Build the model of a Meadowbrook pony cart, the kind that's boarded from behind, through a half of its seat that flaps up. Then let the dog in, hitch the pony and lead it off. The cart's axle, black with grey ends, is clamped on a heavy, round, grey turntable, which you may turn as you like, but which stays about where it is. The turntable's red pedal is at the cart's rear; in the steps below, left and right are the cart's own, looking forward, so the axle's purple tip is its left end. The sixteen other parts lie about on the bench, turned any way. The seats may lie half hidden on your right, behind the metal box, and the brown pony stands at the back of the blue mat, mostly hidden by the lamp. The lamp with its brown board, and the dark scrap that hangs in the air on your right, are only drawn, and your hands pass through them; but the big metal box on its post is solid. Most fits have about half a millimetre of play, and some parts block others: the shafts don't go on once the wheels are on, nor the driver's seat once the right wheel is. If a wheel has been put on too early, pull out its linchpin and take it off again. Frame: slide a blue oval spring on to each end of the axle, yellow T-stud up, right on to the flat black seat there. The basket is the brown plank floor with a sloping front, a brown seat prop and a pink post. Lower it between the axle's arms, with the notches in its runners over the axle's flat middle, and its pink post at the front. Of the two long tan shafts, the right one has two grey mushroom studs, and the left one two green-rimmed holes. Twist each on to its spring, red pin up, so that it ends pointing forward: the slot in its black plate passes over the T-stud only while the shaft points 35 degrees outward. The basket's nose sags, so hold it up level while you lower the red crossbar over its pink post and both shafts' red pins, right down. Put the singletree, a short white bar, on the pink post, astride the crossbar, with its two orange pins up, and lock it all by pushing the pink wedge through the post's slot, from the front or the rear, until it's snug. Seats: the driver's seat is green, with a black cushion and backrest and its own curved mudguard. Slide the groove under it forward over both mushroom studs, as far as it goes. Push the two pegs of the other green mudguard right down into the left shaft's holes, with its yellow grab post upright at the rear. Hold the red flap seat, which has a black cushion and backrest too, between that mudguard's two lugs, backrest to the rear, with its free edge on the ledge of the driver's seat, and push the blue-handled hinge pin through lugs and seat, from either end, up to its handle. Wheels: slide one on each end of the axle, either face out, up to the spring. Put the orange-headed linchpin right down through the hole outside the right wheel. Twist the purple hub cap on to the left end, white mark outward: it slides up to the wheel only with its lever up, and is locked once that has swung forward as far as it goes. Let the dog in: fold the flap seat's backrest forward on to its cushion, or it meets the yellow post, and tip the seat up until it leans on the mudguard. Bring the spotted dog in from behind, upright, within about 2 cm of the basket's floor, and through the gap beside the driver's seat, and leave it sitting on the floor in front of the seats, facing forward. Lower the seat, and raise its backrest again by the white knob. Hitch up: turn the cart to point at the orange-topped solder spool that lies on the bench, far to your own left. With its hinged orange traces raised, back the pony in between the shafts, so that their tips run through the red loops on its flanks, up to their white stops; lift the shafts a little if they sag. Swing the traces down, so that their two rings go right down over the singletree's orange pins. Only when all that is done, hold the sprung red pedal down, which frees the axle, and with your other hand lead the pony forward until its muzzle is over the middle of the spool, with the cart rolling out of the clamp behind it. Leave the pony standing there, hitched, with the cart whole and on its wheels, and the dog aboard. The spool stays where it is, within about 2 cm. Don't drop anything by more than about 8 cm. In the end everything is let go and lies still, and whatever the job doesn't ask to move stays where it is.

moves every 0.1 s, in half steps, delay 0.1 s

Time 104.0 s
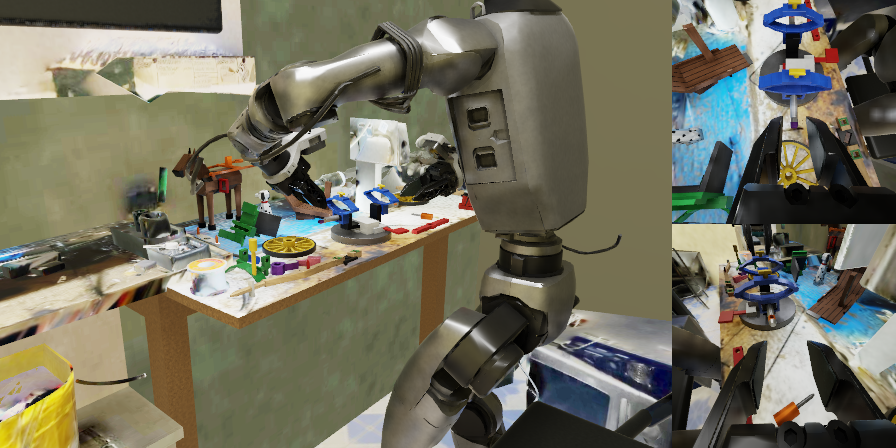C517 R536563500416530454452500588037e597514514 L496559467555571544561502421022e493509409

L511518504
L510518502500498498500
L508518502
L506514499
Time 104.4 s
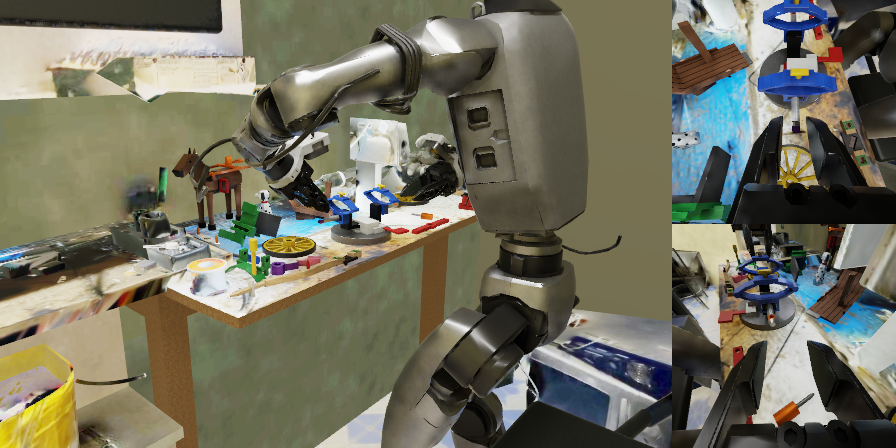C517 R536563500416530454452501588037e597514514 L497561468555570545562502422022e493510410

L508512502
L506512501
L506514501
L506512501
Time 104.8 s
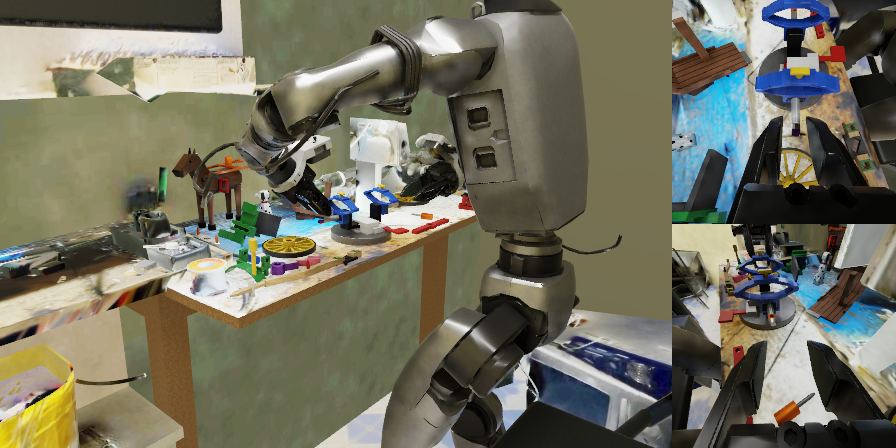C517 R536563500416530454452501588037e597514514 L498562468555570545562502422022e493511410

L506512499
L506512499
L506510499
L504510499
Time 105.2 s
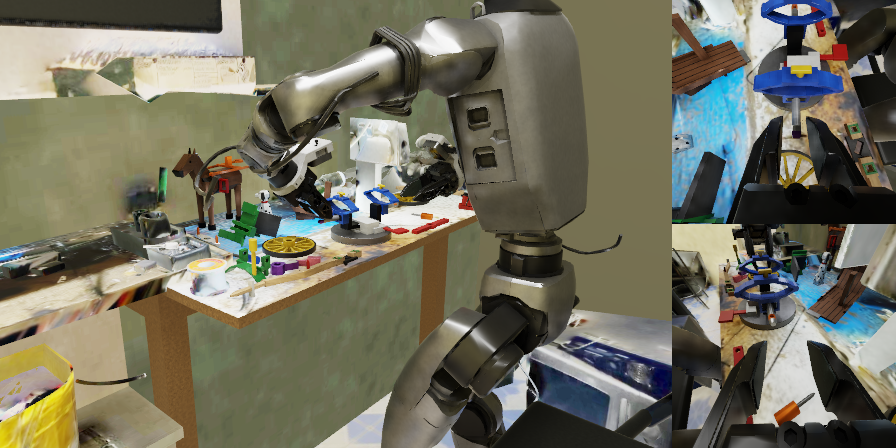C517 R536563500416530454452501588037e597514514 L498564469555570545562502422022e493512410

L504510499
L506512499
L506512501
L506512501
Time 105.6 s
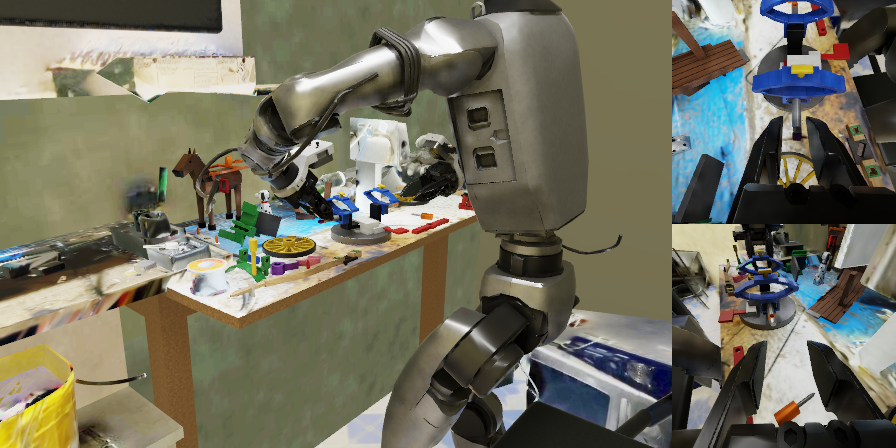C517 R536563500416530454452501588037e597514514 L498565469555570545562502422022e493512411

L506512499
L506512499
L504510499
L504506499
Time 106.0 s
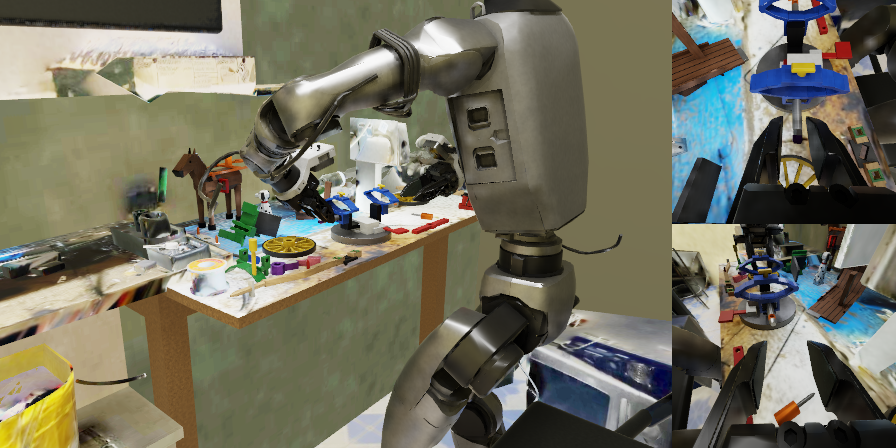C517 R536563500416530454452501588037e597514514 L499566470555570545562502422022e493513411

L503504497
L505504497
L505504497
L505504497
L505504497
L503504497
L502504498
hold
